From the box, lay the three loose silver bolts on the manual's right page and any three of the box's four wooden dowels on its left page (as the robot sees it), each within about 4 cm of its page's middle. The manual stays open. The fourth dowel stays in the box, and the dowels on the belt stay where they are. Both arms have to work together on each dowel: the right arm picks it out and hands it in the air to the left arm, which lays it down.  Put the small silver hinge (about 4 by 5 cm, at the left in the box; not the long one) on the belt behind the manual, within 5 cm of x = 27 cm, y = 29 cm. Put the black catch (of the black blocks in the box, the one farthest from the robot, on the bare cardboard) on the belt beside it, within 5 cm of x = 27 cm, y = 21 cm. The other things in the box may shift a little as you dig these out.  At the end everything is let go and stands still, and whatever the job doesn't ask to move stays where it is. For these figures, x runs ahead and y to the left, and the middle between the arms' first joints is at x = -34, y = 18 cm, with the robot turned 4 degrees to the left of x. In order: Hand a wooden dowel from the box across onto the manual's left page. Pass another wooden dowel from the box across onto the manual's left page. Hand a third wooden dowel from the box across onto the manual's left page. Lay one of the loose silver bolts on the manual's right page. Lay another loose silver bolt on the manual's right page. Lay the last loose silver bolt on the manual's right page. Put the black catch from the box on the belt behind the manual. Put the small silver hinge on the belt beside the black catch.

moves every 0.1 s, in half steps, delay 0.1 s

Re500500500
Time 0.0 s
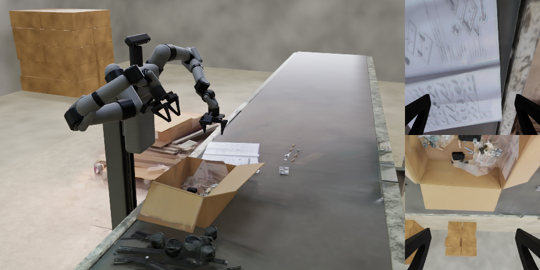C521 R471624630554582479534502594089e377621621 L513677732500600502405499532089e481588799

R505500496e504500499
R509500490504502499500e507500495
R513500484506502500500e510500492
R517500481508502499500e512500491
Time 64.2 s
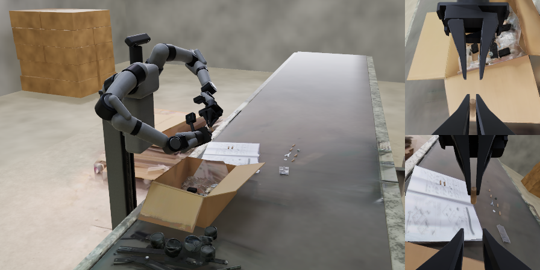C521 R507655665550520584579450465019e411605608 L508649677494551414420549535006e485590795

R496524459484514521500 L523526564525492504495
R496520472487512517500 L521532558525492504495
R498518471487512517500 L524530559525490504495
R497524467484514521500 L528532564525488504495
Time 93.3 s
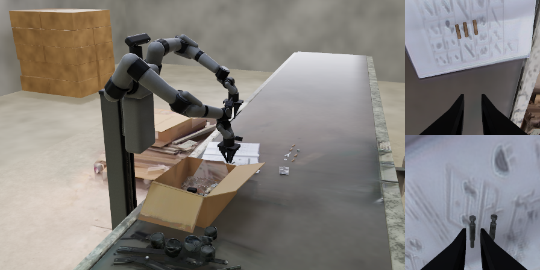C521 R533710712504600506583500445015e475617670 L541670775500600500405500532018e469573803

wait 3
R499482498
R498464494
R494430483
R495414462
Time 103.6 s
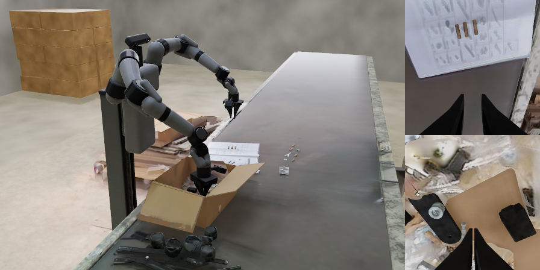C521 R500703610500600500563500423006e438594618 L541670775500600500405500532018e469573803

R512520521501498497509
R510522511499498498510
R510520505499500498506
R510516498
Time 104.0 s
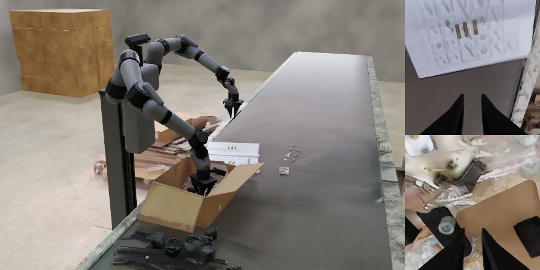C521 R499707614499600501563502423018e439597618 L541670775500600500405500532018e469573803

R512514498
R510512498
R508512499
R510508498
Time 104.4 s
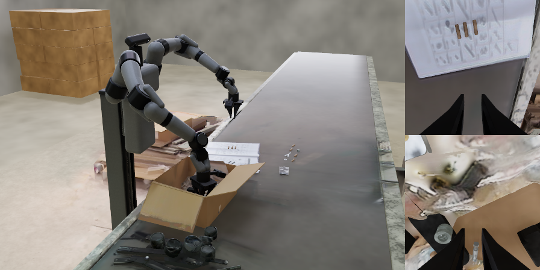C521 R499710614499600502563502422018e440599618 L541670775500600500405500532018e469573803

R507504495
R506502494
R502500493
R502500493
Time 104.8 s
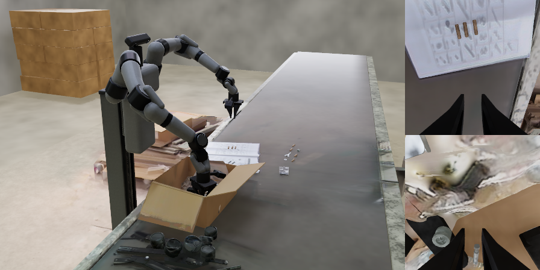C521 R499710614499600502563502422018e440599618 L541670775500600500405500532018e469573803

R502500495
R504500494
R505500496
R505500496
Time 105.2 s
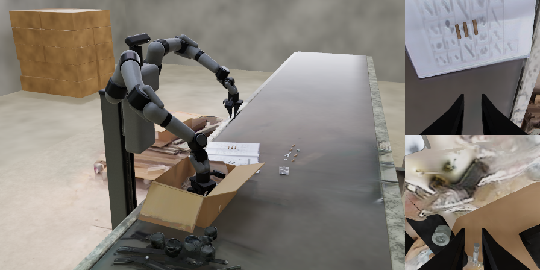C521 R499710614499600502563502422018e440599618 L541670775500600500405500532018e469573803

R505502496
R506500498
R503500497
hold
hold
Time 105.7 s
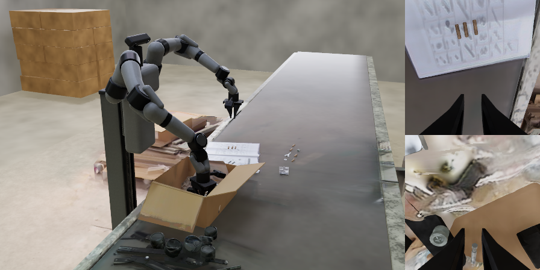C521 R500710613500600501563501422018e440599618 L541670775500600500405500532018e469573803

hold
R497502497500500500496
R492502495
R488502490
R487502488
R487502488
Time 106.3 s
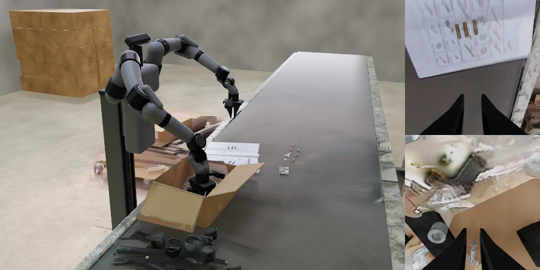C521 R499710612501600501563500423014e439599618 L541670775500600500405500532018e469573803

R485500488
R483502489
R483502487
R488502490
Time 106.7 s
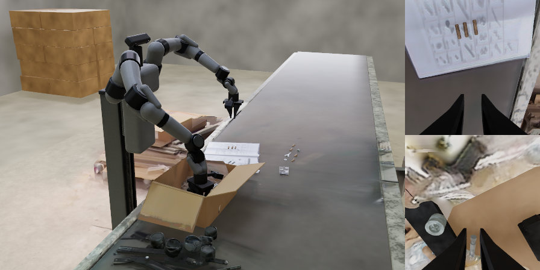C521 R497710611501600501564500423014e438598617 L541670775500600500405500532018e469573803

R488500491
R492502495498500501486
R492502495498500501486
R496502495
